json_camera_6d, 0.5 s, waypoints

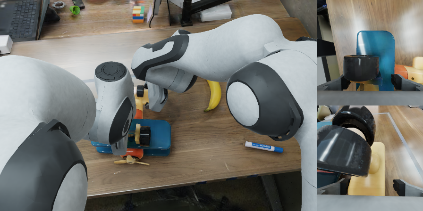R -39 -36 1000, -44 57 69, -8 -80 60, 77. L -103 73 858, 0 53 85, 3 -85 53, 77. Camera 882, 0 -57 -82
{"right": {"position": [-0.039, -0.036, 1.000], "rotation": [-0.893, -0.210, -0.398, -0.081, -0.795, 0.601], "gripper": 0.077}, "left": {"position": [-0.103, 0.073, 0.858], "rotation": [-1.000, -0.020, 0.015, 0.025, -0.850, 0.527], "gripper": 0.077}}

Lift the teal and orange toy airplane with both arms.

{"right": {"position": [-0.018, -0.055, 0.981], "rotation": [-0.833, -0.262, -0.487, -0.090, -0.805, 0.586], "gripper": 0.078}, "left": {"position": [-0.116, 0.035, 0.830], "rotation": [-0.996, 0.008, 0.093, 0.043, -0.848, 0.528], "gripper": 0.077}}
